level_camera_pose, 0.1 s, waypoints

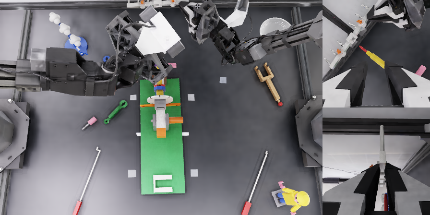R 48 680 492, -66 2 75, 4 100 1, 5. L -25 567 335, 37 55 75, 63 44 -64, 20. Camera 800, -1 96 29, 100 1 0
R512670373434502575504600501005 L494642334537555575563544436020

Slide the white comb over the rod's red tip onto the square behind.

R511672369433502574503600500000 L494642334537556574562544435021
